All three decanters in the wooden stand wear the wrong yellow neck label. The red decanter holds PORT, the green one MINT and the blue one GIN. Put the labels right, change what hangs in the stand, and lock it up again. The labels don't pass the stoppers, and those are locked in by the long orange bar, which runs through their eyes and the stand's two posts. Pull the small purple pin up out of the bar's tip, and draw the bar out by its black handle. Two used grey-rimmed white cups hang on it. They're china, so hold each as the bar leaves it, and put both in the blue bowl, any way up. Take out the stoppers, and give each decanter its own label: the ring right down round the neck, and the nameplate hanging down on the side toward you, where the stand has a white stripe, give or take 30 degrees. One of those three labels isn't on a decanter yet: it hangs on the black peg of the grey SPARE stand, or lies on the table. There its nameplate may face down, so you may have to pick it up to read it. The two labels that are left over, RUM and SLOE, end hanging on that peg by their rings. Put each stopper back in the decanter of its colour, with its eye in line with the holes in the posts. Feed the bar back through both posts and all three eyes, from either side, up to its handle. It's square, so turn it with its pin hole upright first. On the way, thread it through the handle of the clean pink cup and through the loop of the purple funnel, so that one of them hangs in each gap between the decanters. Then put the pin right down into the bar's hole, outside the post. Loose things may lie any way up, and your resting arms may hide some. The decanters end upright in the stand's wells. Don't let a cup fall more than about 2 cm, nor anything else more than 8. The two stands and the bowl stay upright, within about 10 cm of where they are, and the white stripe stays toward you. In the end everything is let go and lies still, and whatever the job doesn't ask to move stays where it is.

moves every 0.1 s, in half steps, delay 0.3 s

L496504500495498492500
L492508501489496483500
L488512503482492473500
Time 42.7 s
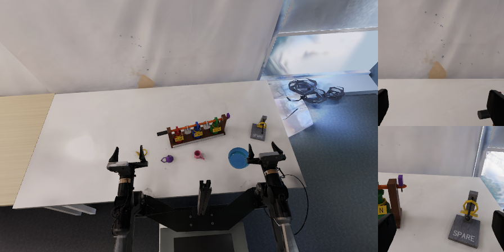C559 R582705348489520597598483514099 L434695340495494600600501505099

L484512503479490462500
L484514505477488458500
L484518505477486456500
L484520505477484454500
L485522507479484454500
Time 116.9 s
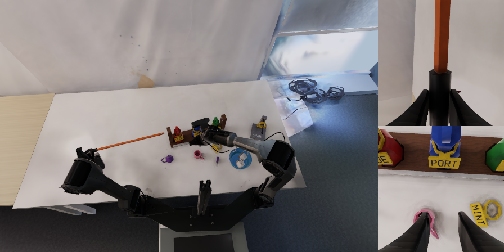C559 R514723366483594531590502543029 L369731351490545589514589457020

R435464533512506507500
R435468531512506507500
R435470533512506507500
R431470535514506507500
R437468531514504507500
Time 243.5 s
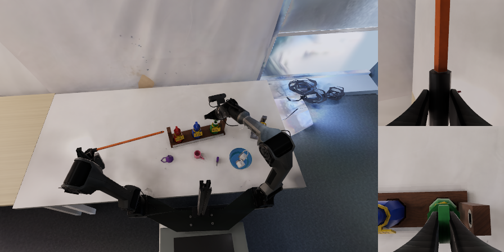C559 R535717398484592536593502536010 L369731351490545589514589457020

R500514500
R500512500
R500508500
hold
hold
hold
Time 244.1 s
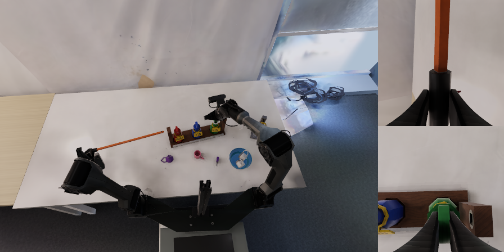C559 R535718398484592536593502536010 L369731351490545589514589457020

hold
R500504498
R500506498
R500508498
R498508500
R498508500
R498508500
R498510500
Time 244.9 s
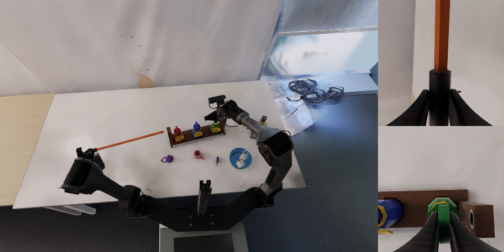C559 R535720397484592536593502536010 L369731351490545589514589457020

R498512500
R498512500
R498510500
R500510500
R500510498
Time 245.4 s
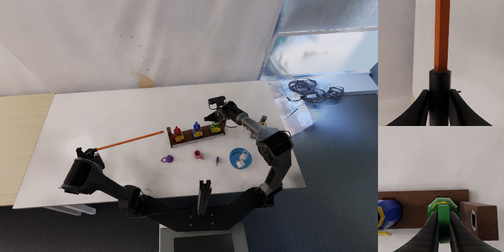C559 R535722397484592536593502536010 L369731351490545589514589457020

R500512498
R500514498
R500512498
R500512498
R500508498
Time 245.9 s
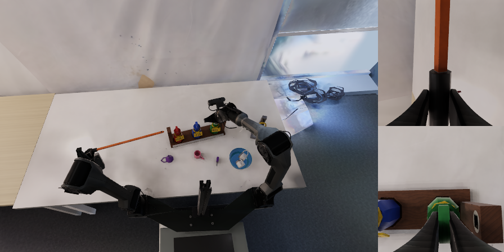C559 R535724397484592536593502536010 L369731351490545589514589457020

R500504498
hold
hold
hold
hold
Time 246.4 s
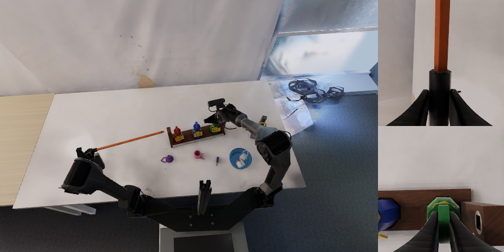C559 R535725397484592536593502536010 L369731351490545589514589457020

R500502498500500500519 L498496500500504498490
R500502498500500500519 L494494500500506496490
R503490492500500500512 L494494500500506496490
R503476490 L498496500
R505464484
R506458480
R504460478500498500500
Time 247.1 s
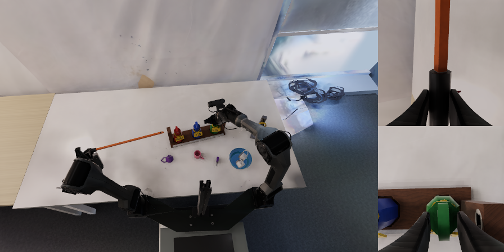C559 R535726397484592536593502536028 L368730351492545589514589456020

R502462476502494502500
R491478465506482506500
R482496450507472511500
R469518439507468513534
R459530437509468515534
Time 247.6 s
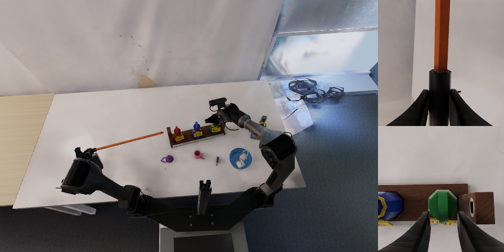C559 R536719393483592537593502538028 L369730351493545589514589456020

R460526447509472513521
R460528449509474511500
R458530447511474511500
R458532447511474511500
R456534446511474509500
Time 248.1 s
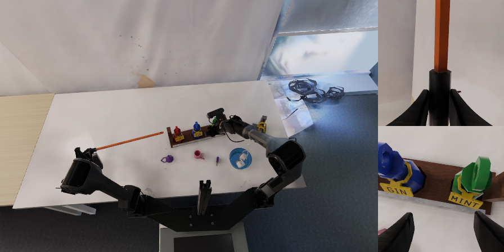C559 R530725381470589535583506556062 L369730351493545589515589457020

R456534446513474509500
R458534449515476509500
R460536449515476507500
R463536453514480505500
R467532459512482505500
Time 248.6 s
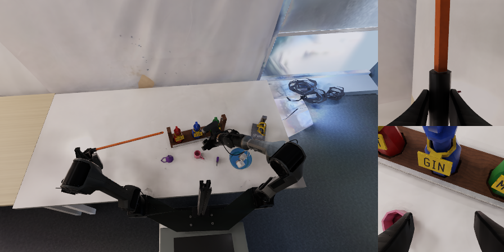C559 R522734369460585533570505571062 L369730351493545589515589457020

R472526468510486505500
R483516481506492502500
R487514485506494502500
R489514487504494502500
R489514487504496502500
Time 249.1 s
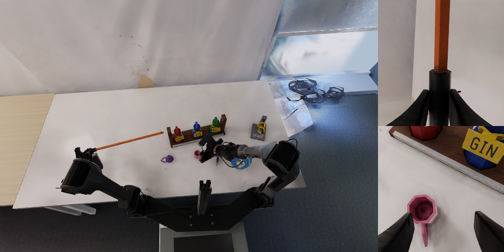C559 R516741360452581533559502581062 L369730351493545589515589457020

R491512487504496502500
R491510489504496500500
R493510489
R493510489504496500500
R495510492
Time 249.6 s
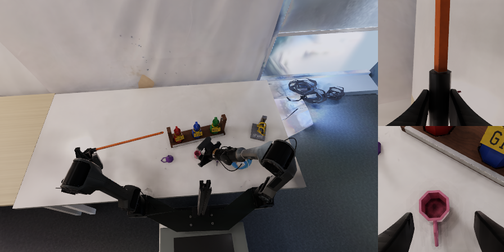C559 R513743357450580533555500583062 L369730351493545589515589457020

R496506496
hold
hold
hold
hold
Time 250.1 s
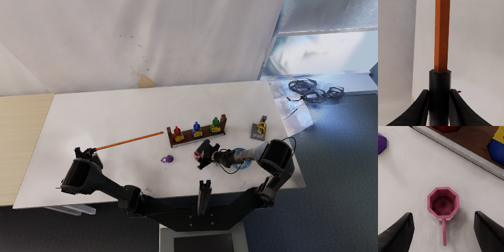C559 R512745355449579533554499584062 L369730351493545589515589457020

R491514509
R483528515
R474536520
R468530524502498504500
R472516520504498506500
R481504513504498504500
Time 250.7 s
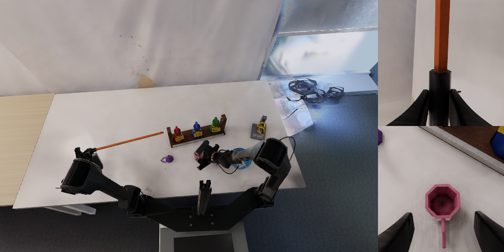C559 R512749355451581533553498584062 L369730351493545589515589457020

R487494511
R489492509502500504495
R491492509500502504495
R493492510500502504491
R495494508500502502491
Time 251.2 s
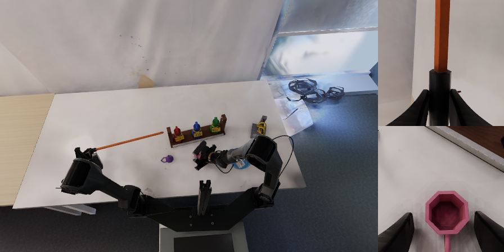C559 R509753357450580533552498585061 L369730351493545589515589457020

R498496504500500500491
R500498502500500500491
R502500500500500500491
R502502500500500500491
R500502498500500500491
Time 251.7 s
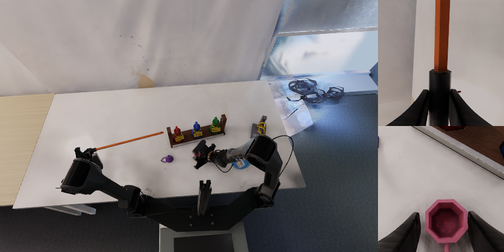C559 R508752358448579533553499585047 L369730351493545589515589457020

R500500498500500500491
R500500498500500500491
R500502498500500500495
R500502498500500500495
R500486498500500500495
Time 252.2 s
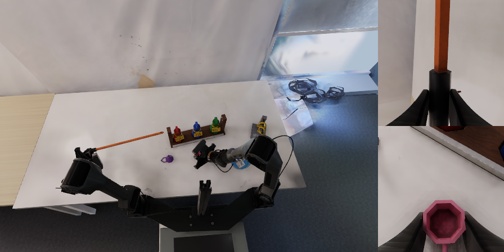C559 R508752358448579533553499585036 L369730351493545589515589457020

R500470498500500500505
R502458500
R500450500
R498464502
R498478502
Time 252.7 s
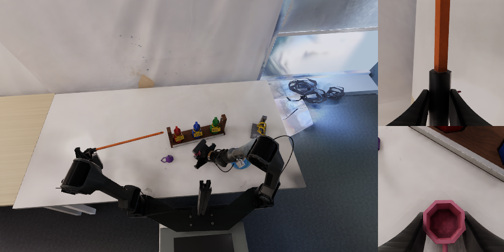C559 R508750358449579533553499585036 L369730351493545589515589457020

R498490502
R498492502
R496492502
R496492504
R496492502
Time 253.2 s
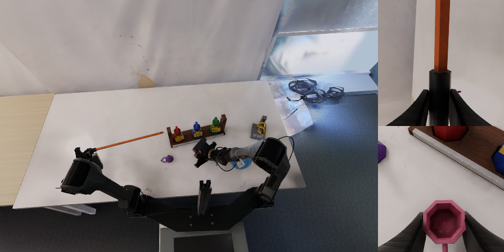C559 R508746357449579533553499585036 L369730351493545589515589457020

R498494502
hold
hold
hold
L504500500
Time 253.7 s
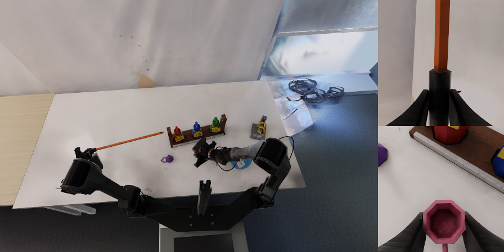C559 R508745358448579533553499585036 L369730351493545589515589457020

L508500501
L514500501
L520500502
L518500501
L518498503
L516498503
L518498505
L520498506
L522498506
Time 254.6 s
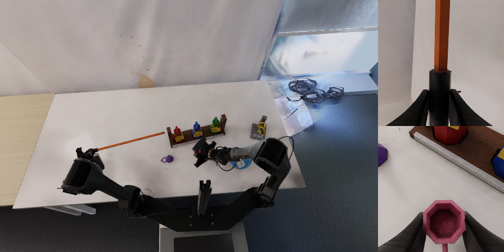C559 R508745358448579533553499585036 L371730351494545589515589456020

L522498506
L520500506
L518500505
L520502506
L520502506
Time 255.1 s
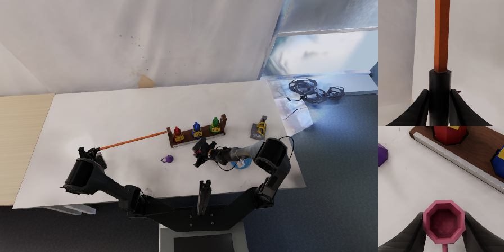C559 R508745358448579533553499585036 L373730351494544589515589457020

L520502506
L520502506
L518502505
L512502503
L510500501
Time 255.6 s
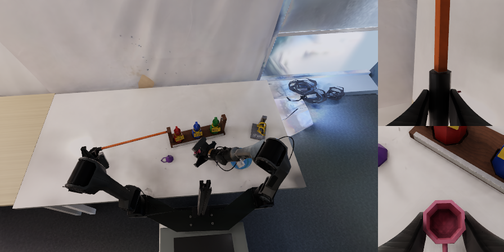C559 R508745358448579533553499585036 L376730352493544589514589457020

L508500501
L508500501
L508502501
L506502500
L504502500
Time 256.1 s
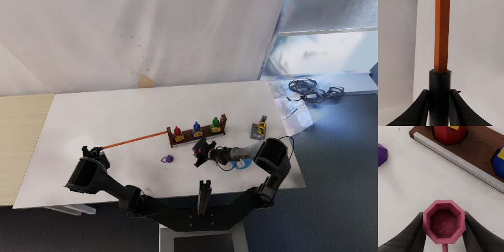C559 R508745358448579533553499585036 L377730352493544589514589457020

hold
hold
hold
hold
R498498504504492494500 L506500502
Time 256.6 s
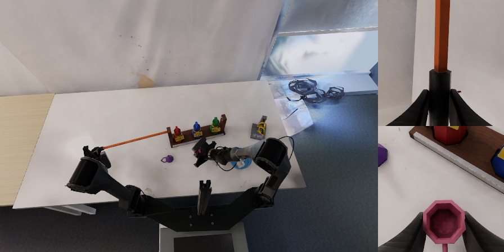C559 R508745358448579533553499585036 L378730352493545589515589457020

R496494506507484488500 L514500505
R493490512513474481500 L525500510
R491488513516468477500 L531500512
R491488513516462475500 L533500513502502500490
R493490514516462473500 L533500513
R495490514516460473500 L533500513
R495492514518458473500 L535500513
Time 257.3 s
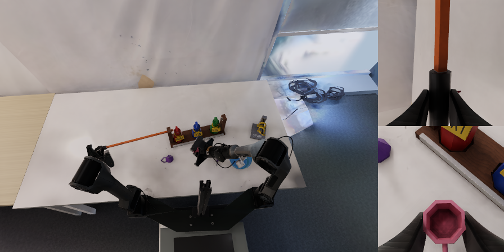C559 R506742360451581531540489591036 L382730354494545589515589456020

R495492514518458473500 L535498511
R495494514516458473500 L533498511
R495496512516458471500 L529498510
R495498512516456471500 L525500510
R497500512516458473500 L514500505
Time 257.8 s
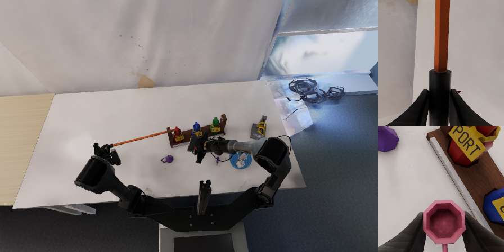C559 R503738363456585528512475596036 L390730357494544589514589457020

R497500512516456473500 L506500502
R497500512516458473500
R497500512518458471500
R497502514518460471500
R497502514520460471500
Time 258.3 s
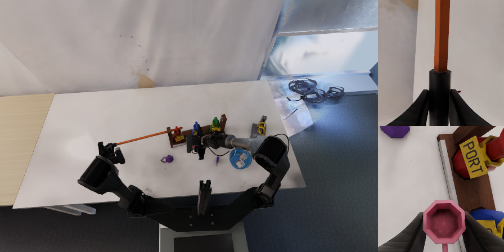C559 R500736366462589526480465591036 L394730358494544589514589457020

R497502512520460471500
R495502512520458471500
R495500512520458471500
R493500510520460471500
R493502510520460471500
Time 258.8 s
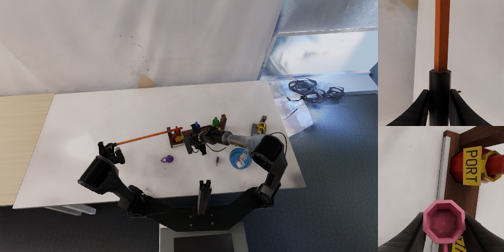C559 R498734369470591529452459577036 L394730358494544589514589457020

R493502512520460471500
R493502512520460469500
R493502512522462470500
R493502512522462470500
R493502514522462470500
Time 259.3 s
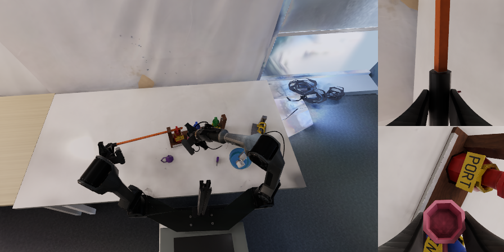C559 R496732372476591535427460555036 L394730358494544589514589457020

R493504514520462469500
R493504514521462467500
R493504514521462467500
R493506514521462467500
R493508514521462467500
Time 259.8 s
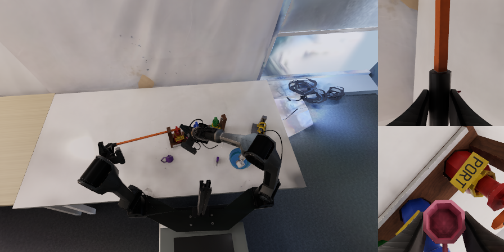C559 R494731374482589543410468529036 L394730358494544589514589457020

R493510514521462467500
R493510515521462465500
R493510515519462465500
R495512516519466467500
R497514514516468471500
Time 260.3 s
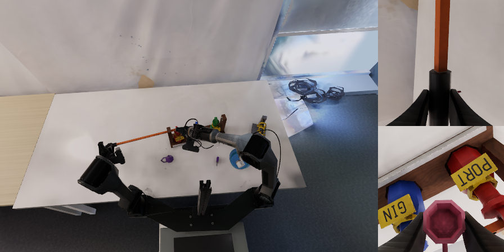C559 R492731377487585551401484502036 L394730358494544589514589457020

R499516512514474475500
R497516512512474477500
R495514514512474477500
R497512508509482483500
R498510504505488488500
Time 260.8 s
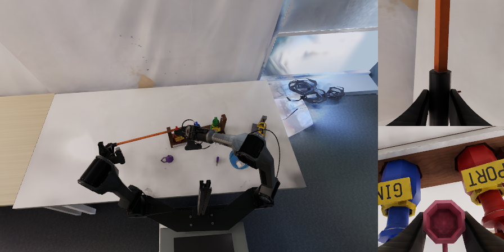C559 R492733380490581558402501481036 L394730358494544589514589457020

R498510500502494494500
R498510498500496494500
R498510496
R498510498
R500508496
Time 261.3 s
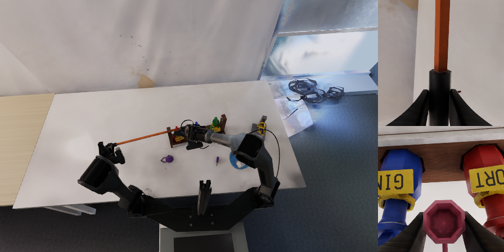C559 R492733381490579560404509473036 L394730358494544589514589457020

hold
hold
hold
hold
L504500500
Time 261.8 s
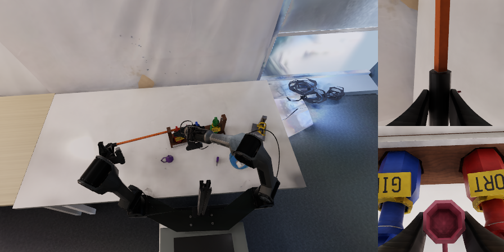C559 R491734381490579560405510472036 L394730358494544589514589457020

R500502498498498498500 L508500503
L514500503
L518502503
L518502501
L520502502
L520502502
L520504502
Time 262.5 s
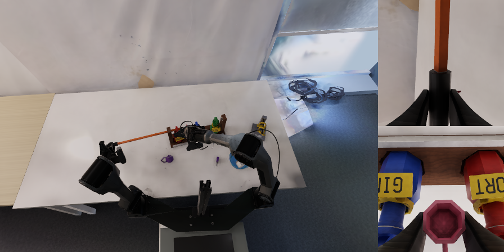C559 R491735381491580560405512470036 L395730359494544590513589457020

L520504502
L520502502
L520502502
L520502504
L522502504
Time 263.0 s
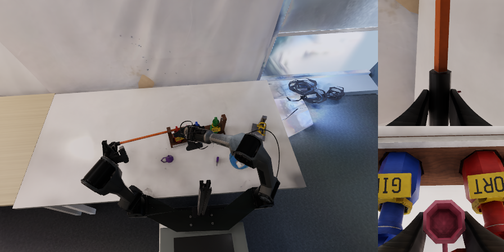C559 R491735381491580559405511470036 L398730359494544589513589457020

L520502502
L520502502
L520502502
L520502502
L520502502
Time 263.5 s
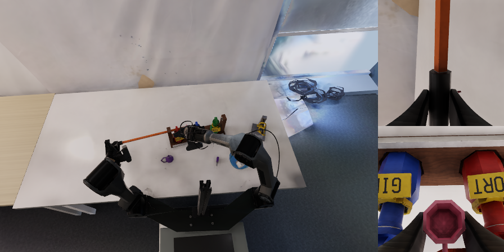C559 R491735381491580559405511470036 L401729360494544589513589457020

L522502502
L520502502
L520502502
L520502502
L520502502
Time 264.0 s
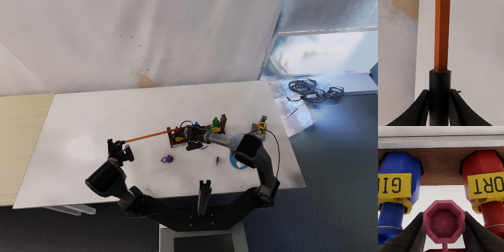C559 R491735381491580559405511470036 L404729361493545589513589457020

L520502502
L520502504
L518502503
L520502502
L520502502
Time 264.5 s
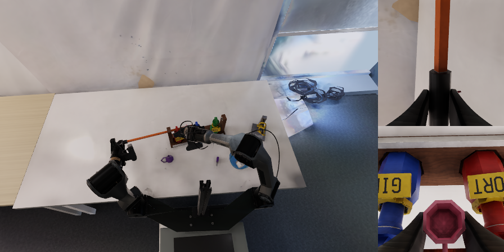C559 R491735381491580559405511470036 L407729362493545589513589456020

L518502501
L518502501
L520502502
L518502501
L518502501
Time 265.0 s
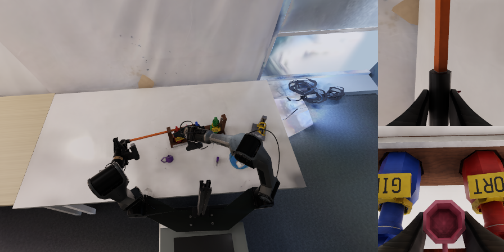C559 R491735381491580559405511470036 L411730363494545589513589456020

L520502502
L518502501
L516502501500502498490
L516500501
L512500501
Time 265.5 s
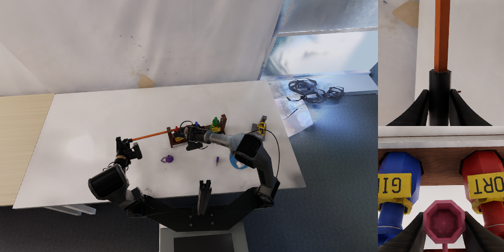C559 R491735381491580559405511470036 L414730364494545589513589456020

L510500499
L506502498
L504502498
L504500498
L504500498
